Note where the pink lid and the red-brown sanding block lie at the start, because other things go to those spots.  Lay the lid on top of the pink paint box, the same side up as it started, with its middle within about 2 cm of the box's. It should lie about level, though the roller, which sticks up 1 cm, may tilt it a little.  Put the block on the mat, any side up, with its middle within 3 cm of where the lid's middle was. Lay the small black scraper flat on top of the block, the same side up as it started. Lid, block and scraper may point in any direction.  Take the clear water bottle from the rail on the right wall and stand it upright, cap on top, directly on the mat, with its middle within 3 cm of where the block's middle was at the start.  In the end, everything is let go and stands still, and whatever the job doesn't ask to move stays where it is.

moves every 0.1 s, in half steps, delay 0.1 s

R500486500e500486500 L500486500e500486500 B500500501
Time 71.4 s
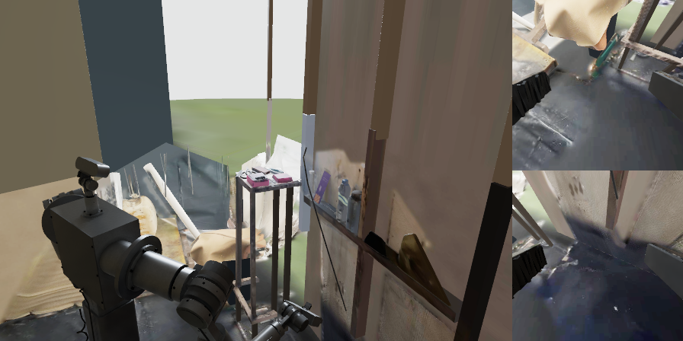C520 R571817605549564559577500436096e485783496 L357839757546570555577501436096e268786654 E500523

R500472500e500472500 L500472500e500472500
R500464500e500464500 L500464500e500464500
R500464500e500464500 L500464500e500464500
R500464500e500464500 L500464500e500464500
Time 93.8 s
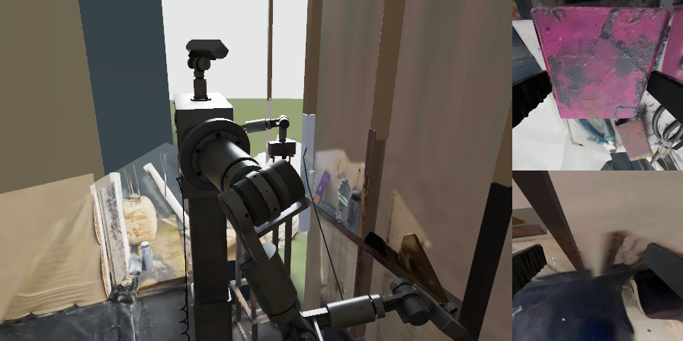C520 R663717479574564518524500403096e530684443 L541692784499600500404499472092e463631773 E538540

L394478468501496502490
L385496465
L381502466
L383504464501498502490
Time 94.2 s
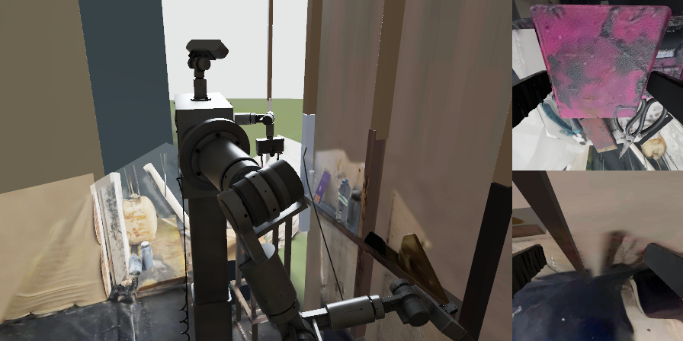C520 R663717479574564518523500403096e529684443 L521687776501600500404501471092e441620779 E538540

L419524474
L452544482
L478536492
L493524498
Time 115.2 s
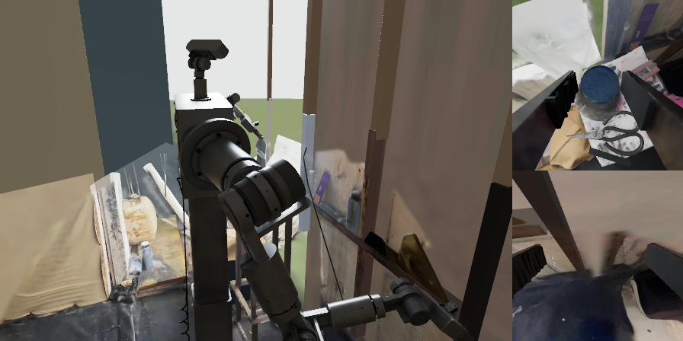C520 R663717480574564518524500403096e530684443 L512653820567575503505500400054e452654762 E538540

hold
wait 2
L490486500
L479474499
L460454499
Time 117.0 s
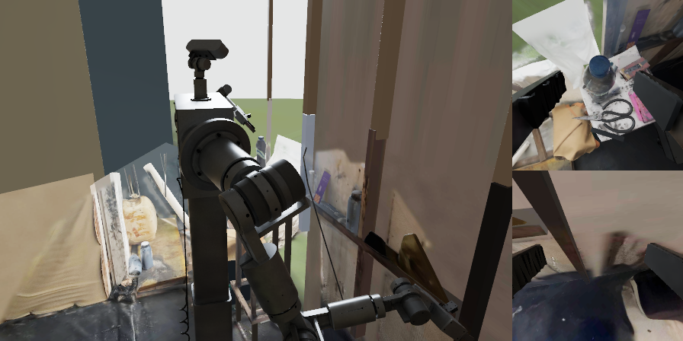C520 R663717480574564518524500403096e530684444 L500641819567574503505500400066e451647768 E538540

hold
hold
hold
hold
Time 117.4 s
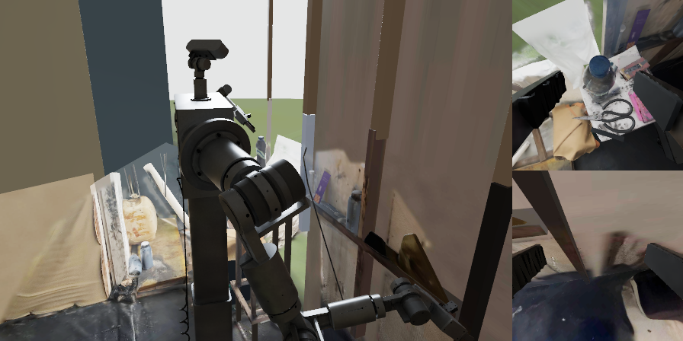C520 R663717480574564518524500403096e530684444 L500641819567574503505500400066e451647768 E538540

hold
hold
hold
hold
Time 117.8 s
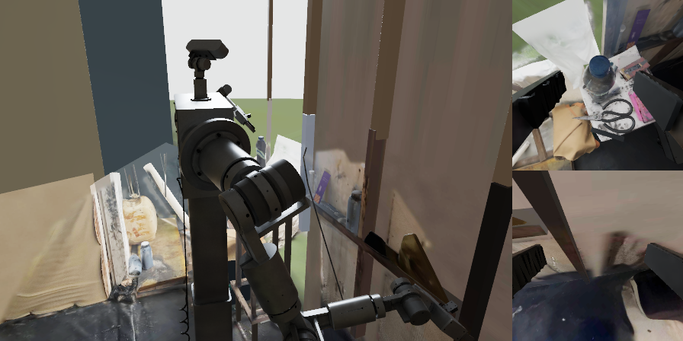C520 R663717480574564518524500403096e530684444 L500641819567574503505500400066e451647768 E538540

done
